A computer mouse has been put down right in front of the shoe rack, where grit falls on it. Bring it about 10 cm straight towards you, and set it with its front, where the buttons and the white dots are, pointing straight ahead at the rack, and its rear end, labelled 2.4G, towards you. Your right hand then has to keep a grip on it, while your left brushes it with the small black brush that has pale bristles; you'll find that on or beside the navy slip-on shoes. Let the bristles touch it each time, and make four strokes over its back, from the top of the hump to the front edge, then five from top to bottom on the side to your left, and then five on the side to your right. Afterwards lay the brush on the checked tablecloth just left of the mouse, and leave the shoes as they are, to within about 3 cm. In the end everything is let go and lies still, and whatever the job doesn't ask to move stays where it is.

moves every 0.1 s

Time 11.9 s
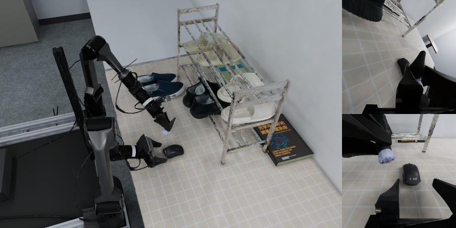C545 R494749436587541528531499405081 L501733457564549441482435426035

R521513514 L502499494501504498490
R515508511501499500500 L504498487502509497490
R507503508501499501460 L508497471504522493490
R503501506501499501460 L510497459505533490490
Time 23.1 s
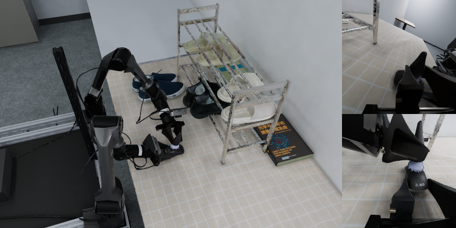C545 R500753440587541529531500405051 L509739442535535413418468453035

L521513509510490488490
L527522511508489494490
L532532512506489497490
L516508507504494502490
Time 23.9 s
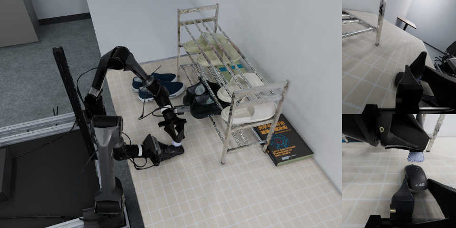C545 R500753440587541529531500405051 L512735443535536414421463452035

L474521492490512523490
L499524500503500499490
L508516503511494483490
L512510505514491474490
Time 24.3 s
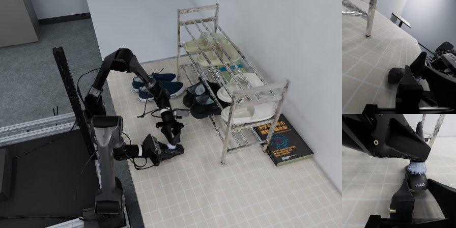C545 R500753440587541529531500405051 L507738441525534409422451461035

L512512505515489473490
L517513507512489480490
L522513509510490487490
L528521509508490493490
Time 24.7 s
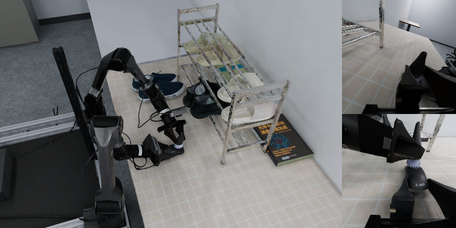C545 R500753440587541529531500405051 L514740443546535418418480446035

L533532508508490497490
L510507513499492505490
L485478518489495512490
L468480519482497517490
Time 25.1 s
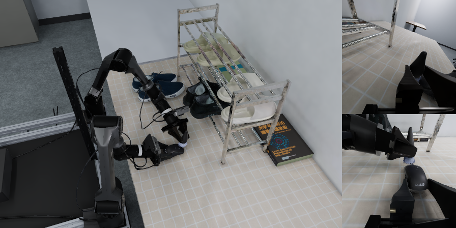C545 R500753440587541529531500405051 L518741447551536422424478439035

L465491519479498517490
L474503510487499512490
L484505503494500507490
L493503500498501503490
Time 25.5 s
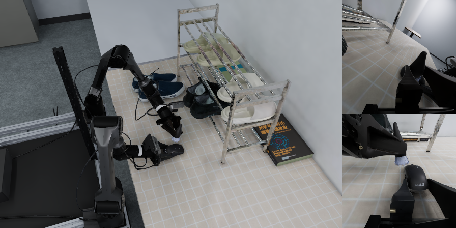C545 R500753440587541529531500405051 L510738452550529418430457443035

L495502499
L495502499
L495503498
L496503499
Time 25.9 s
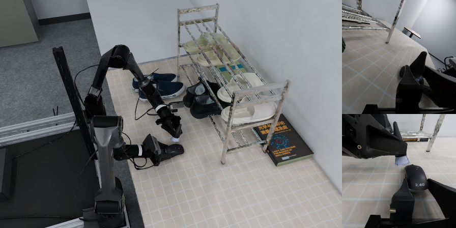C545 R500753440587541529531500405051 L510738452549528418430456443035

L497502499
L498502500
L498501500
hold
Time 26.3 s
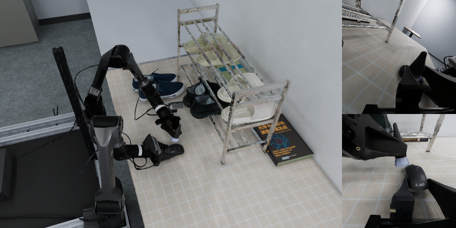C545 R500753440587541529531500405051 L509739452549528417430456444035

hold
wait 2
L502509494
L504518489
L502519495
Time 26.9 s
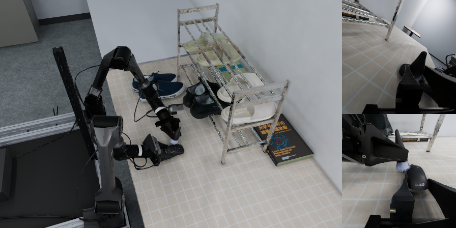C545 R500753439587540528531500405051 L509741450548528417431455444035

L501514503
L501519502
L501526499
L496521512503499502490
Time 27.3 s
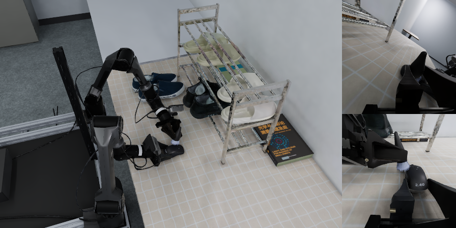C545 R500753439587540528531500405051 L510742451550523416429455445035

L490515526505500502490
L493496511505500503490
L500472490504501502490
L507483479
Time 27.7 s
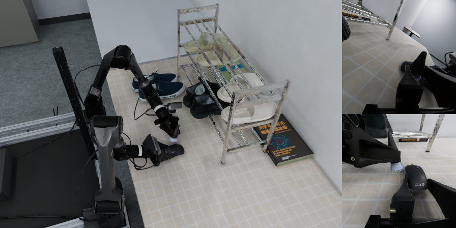C545 R500753439587540528531500405051 L508740453548528417430455445035

L509508480
L505521494
L503519506
L502521505
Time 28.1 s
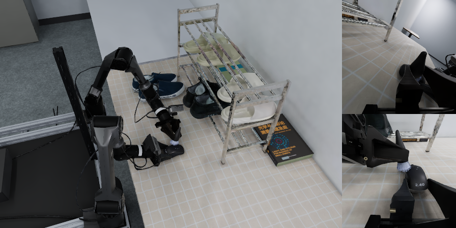C545 R500753439587540528531500405051 L509741450548526416429456445035

L502527500
L496521512503499502490
L490515526504499503490
L493496512505500504490
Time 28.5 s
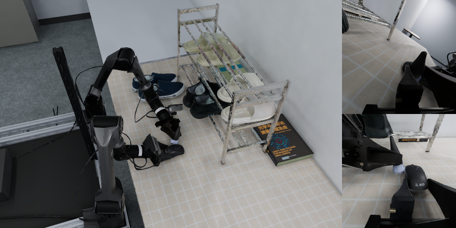C545 R500753439587540528531500405051 L509744453550525417430455445035

L501472490503501502490
L507483479
L509508479
L505520494
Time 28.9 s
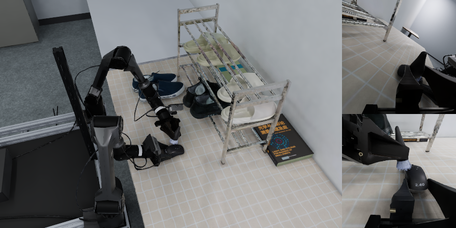C545 R500753439587540528531500405051 L508740450547527416429454446035

L503519506502498500490
L502521504503499500490
L502527500503499501490
L496521513503499502490
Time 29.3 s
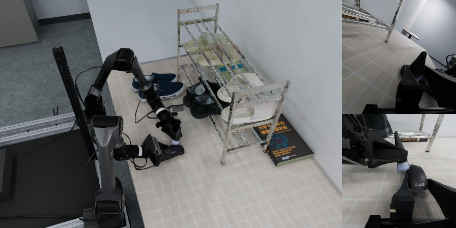C545 R500753439587540528531499405051 L510742451550524416429455445035

L490515527504500503490
L493496512505500504490
L500472490503500502490
L507483478
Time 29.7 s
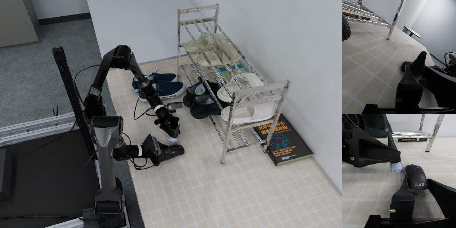C545 R500753439587540528531499405051 L508740453548528417430455445035

L508509479
L506521494
L504519506
L502520504
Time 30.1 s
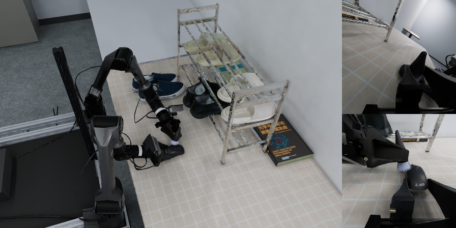C545 R500753439587540528531499405051 L509741450549525417430455445035

L502527499503500501490
L496521512504500502490
L489515527505500503490
L492496512505500504490
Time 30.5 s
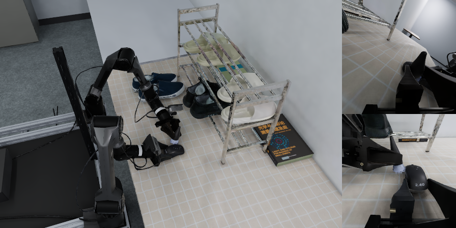C545 R500753439587540528531499405051 L508744454549526417430455444035

L500472490504501502490
L508483479
L509510479
L505521494
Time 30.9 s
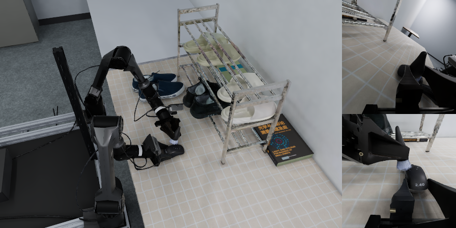C545 R500753439587540528531500405051 L509740450548527416430455445035

L503519505
L502521503
L502528499
L497517510503499502490
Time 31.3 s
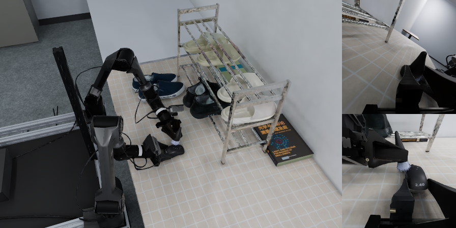C545 R500753439587540528531500405051 L510742450550524416429455445035

L491506522504500503490
L490506520505500504490
L493504512504500502490
L500501504
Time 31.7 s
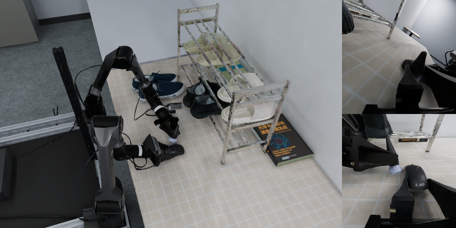C545 R500753439587540528531500405051 L507743455548527417430454445035

L501501502
L501501502
L501501502
L501501501
hold
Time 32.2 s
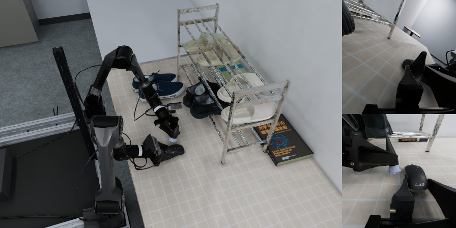C545 R500753439587540528531500405051 L507744456549528417430455444035

hold
hold
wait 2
L501494495504503501490
L500487491509506502490
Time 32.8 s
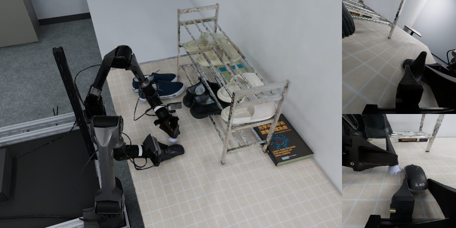C545 R500753439587540528531500405051 L508743455548531418430457443035

L505479477519509503490
L510474465528511503490
L516485453529506501490
L519497448526500498490
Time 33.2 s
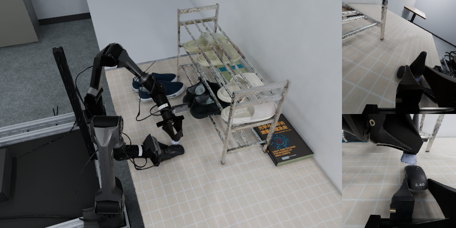C545 R500753439587540528531500405051 L511736443539553425424472441035

L516508458518496497490
L513513470512495498490
L509514486507496500490
L508510496503497501490
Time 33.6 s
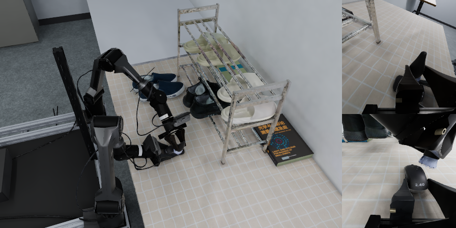C545 R500753439587540528531500405051 L513738433542562433425483437035

L506505500
L505503500
L504503500
L504502500
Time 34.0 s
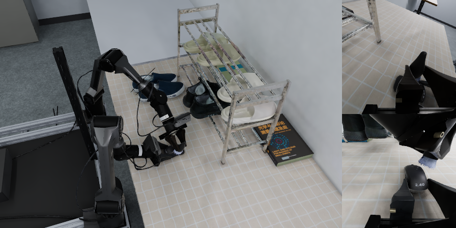C545 R500753439587540528531500405051 L514739433542562434425483436035

L503502500
L502501500
hold
hold
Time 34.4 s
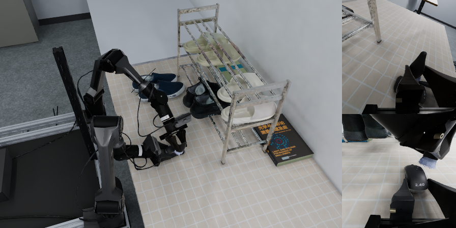C545 R500753439587540528531500405051 L514739433542562434425482436035

hold
L497511502502509493490
L494522504503519487490
L495521501503516489490
L496515496500508496490
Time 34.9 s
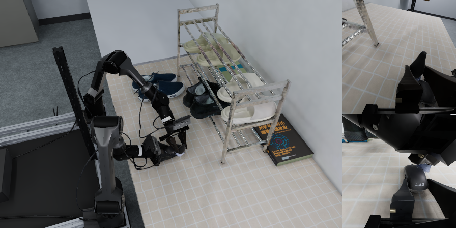C545 R500753439587540528531500405051 L515743433540560430416494446035

L497516499
L495522501
L498514489
L502505477
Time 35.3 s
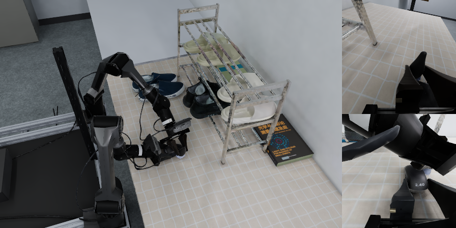C545 R500753440587540529532500405051 L515746432540559430416493446035

L499486489
L495467505
L493484517
L493505520
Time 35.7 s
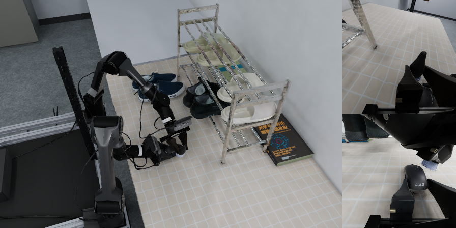C545 R500753440587540529532500405051 L515742431539560431416492446035

L493516510
L495512499
L496515499
L495520501
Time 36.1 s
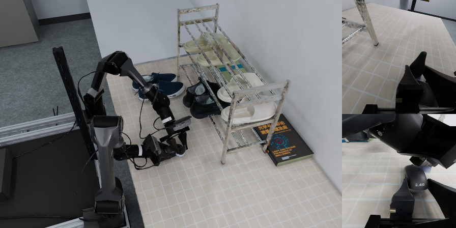C545 R500753440587540529532500405051 L515744433540559430416493446035

L498512489
L501504477
L499486488
L496468505
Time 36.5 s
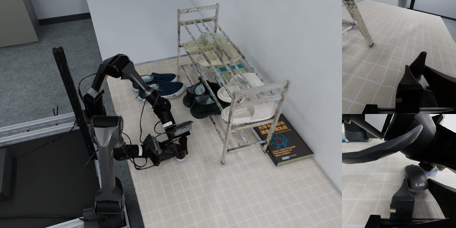C545 R500753440587540529532500405051 L515745428538561430416492447035

L493484517
L493505521
L493515511
L495511499
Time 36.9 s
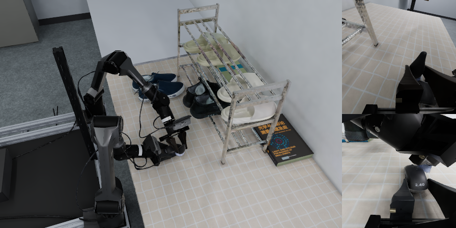C545 R500753440587540529532500405051 L515743433540560430416493446035

L495515498
L495520502
L499513489
L502505476
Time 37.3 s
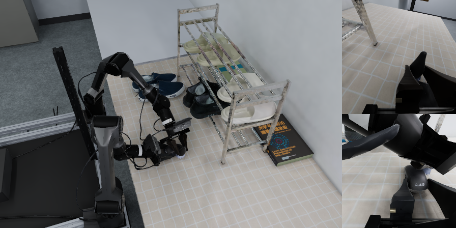C545 R500753440587540529532500405051 L515746431539559430416493447035

L498487488501500503490
L495468505
L493484518
L493506521
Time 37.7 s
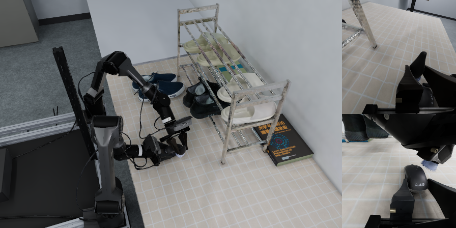C545 R500753440587540529532500405051 L515742432539561431416492446035

L493516511
L495511500
L496515499
L494520502
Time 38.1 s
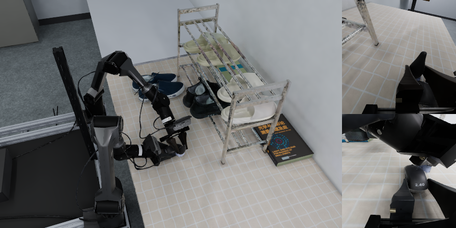C545 R500753440587540529532500405051 L515744433540560430416493446035

L498513489
L502505476
L498488488
L495469505
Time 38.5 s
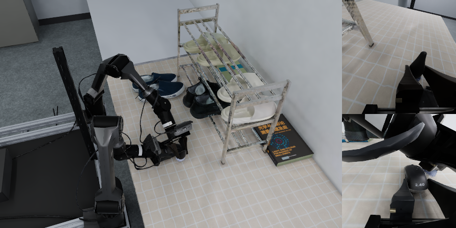C545 R500753440587540529532500405051 L515746428538561430416492447035

L493485517
L492507521
L492516511
L495511500
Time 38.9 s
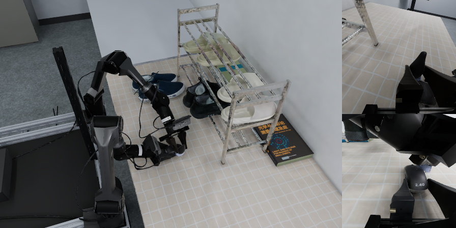C545 R500753440587540529532500405051 L514743433540560431416493446035

L496515500
L495521503
L498509492
L501496481
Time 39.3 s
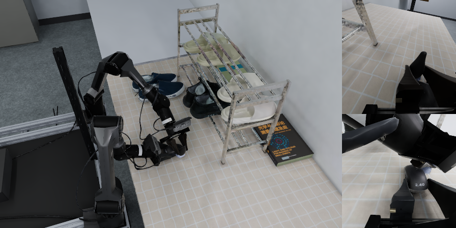C545 R500753440587540529532500405051 L515745432540559430416493446035

L501495484500500503490
L500494489
L499498496
hold
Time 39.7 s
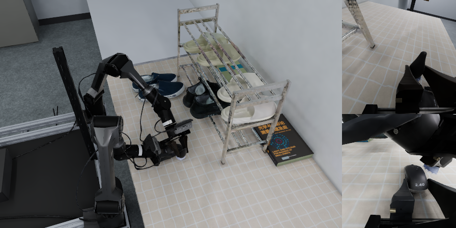C545 R500753440587540529532500405051 L515744428539560430416491446035

hold
R500500500500500500532
R500500500500500500532
R501500500500501500525
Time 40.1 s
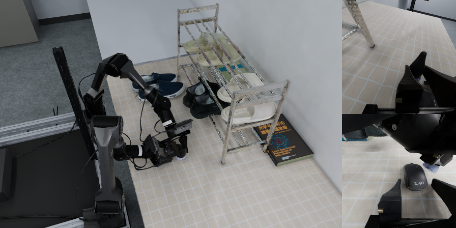C545 R500754439586542528531500405078 L515744428539560430416491446035

R501497501501500499506
R501496502
R501496502
R501497502
R497493501
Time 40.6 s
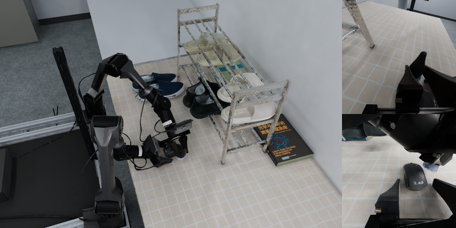C545 R500754439586542528530500405081 L515744428539560430416491446035

R493490499
R485483493499498501500
R478476486497497503500
R479471472493489511500 L500496500503501494490
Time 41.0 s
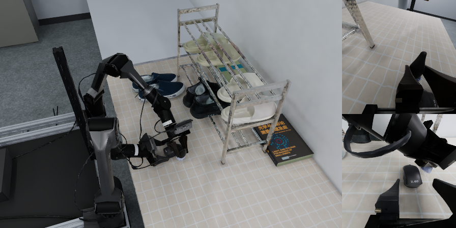C545 R495747436585543530533500406081 L515744428539560430416492446035

R482471461489481517500 L500492500507503488490
R483473454490472517500 L500485503516506476490
R484476451492468515500 L500478506524509466490
R482478454499469506500 L499478513532511463490
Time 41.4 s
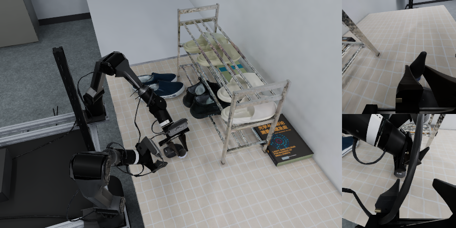C545 R491737420565560546557501418081 L515740428549561438414524455035

R480478459504469498500 L497481518536511464490
R483482471507477493500 L495490525540511470490
R484485483506482491500 L493496530543512474490
R489490495505489494500 L493499530539510480490
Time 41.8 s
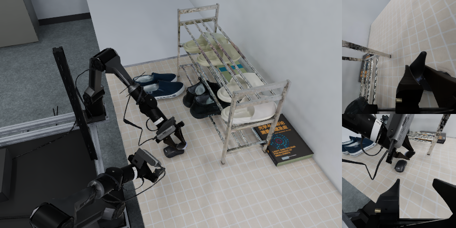C545 R488731409557553563573503432081 L513737435563565458425564487035

R493494500502494496500 L494500525532510488490
R495496503502497499500 L492502527535512492490
R497496503 L488506531542516496490
R498497502 L485509535548521498490
